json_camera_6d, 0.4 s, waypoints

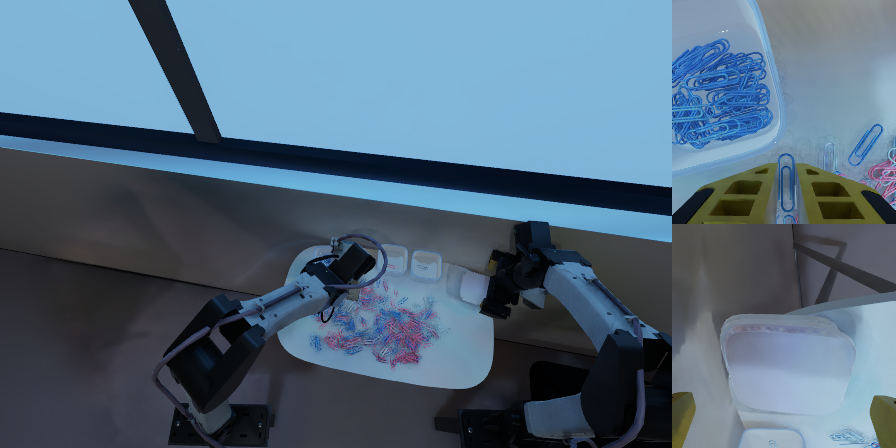R 370 151 870, -13 32 94, -34 88 -35, 93. L 14 140 901, 10 7 99, 98 15 -11, 7. Camera 898, -1 -46 -89
{"right": {"position": [0.370, 0.151, 0.870], "rotation": [0.933, 0.359, 0.002, -0.337, 0.876, -0.346], "gripper": 0.093}, "left": {"position": [0.014, 0.140, 0.901], "rotation": [0.156, -0.986, 0.051, 0.982, 0.150, -0.113], "gripper": 0.007}}

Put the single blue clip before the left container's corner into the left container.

{"right": {"position": [0.370, 0.164, 0.889], "rotation": [0.929, 0.370, -0.011, -0.346, 0.858, -0.381], "gripper": 0.094}, "left": {"position": [0.014, 0.140, 0.901], "rotation": [0.156, -0.987, 0.050, 0.982, 0.149, -0.113], "gripper": 0.004}}
